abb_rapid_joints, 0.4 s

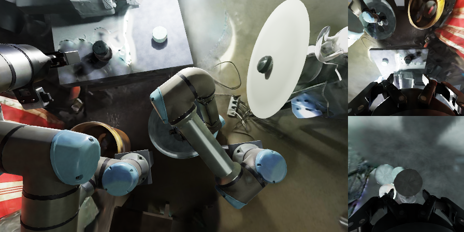R joints 121 -13 132 -209 -86 20, 179 26 131, -6 5 -100, -24 97 6, 88. L joints 73 -127 112 -104 -82 -14, 368 360 902, 49 3 -87, -5 100 0, 87. Camera 132 69 1369, 12 -1 -99, -8 -100 0
T_ROB_R: MoveAbsJ [120.6,-13.0,132.1,-208.5,-86.3,20.0], vmax, fine, tool0;
T_ROB_R: g_MoveTo 87.6;
T_ROB_L: MoveAbsJ [73.2,-126.7,111.5,-103.5,-82.4,-13.9], vmax, fine, tool0;
T_ROB_L: g_MoveTo 87.5;

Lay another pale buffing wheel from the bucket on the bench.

T_ROB_R: MoveAbsJ [120.9,-10.4,130.6,-209.6,-86.4,20.3], vmax, fine, tool0;
